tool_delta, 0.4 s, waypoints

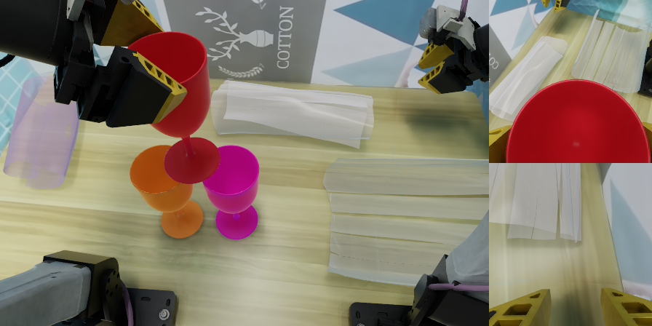R 302 430 468, -58 77 25, 22 -15 96, 35. L -87 217 260, 74 62 25, 33 -1 -94, 82. Camera 568, -3 83 55, 100 4 0

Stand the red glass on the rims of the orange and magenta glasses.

R500500500500500500501 L490500508500500500486
